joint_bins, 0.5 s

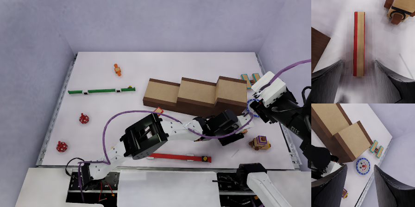R joints 4 41 76 -60 -13 -44, 195 -279 350, 87 27 -42, 48 -68 56, 45. L joints -71 140 104 0 5 5, 204 -292 19, 19 -79 -59, -97 -22 -1, 55. Camera -110 32 836, 51 2 -86, 1 -100 -2

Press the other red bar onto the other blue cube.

128 128 128 128 128 128 143 127 127 126 130 129 128 39
